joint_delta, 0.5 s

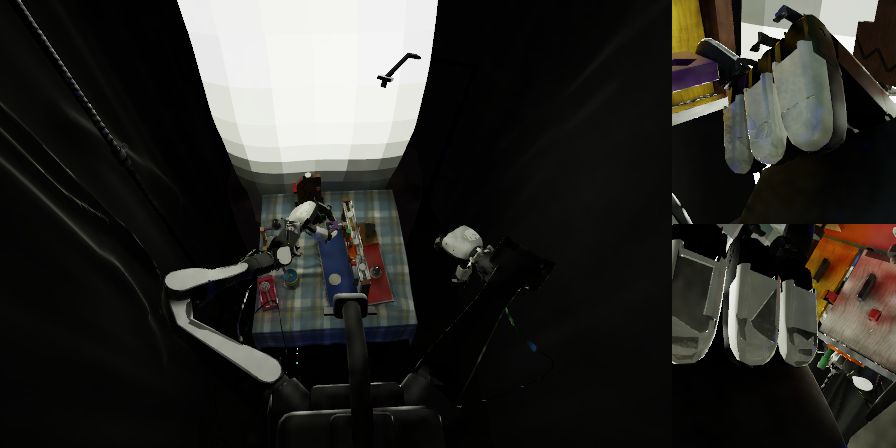R joints -95 -23 50 9 72 -40, 362 -324 124, -6 46 -89, -94 -33 -11, 85, tips 37 131 72, 41 19 87, 26 79 3, 39 82 -12, 57 74 -22. L joints 29 -66 61 127 35 -120, 489 19 132, 1 -95 -30, 100 1 0, 27, tips 23 -99 80, 24 -50 85, 19 -76 14, 35 -76 4, 52 -75 -7. Camera -126 46 1162, 52 -3 -85, -4 -100 1

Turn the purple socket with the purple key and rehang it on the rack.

R500500500500500500503t500500500i500501500l500500500 L501494493491510511477t500500500i500500500
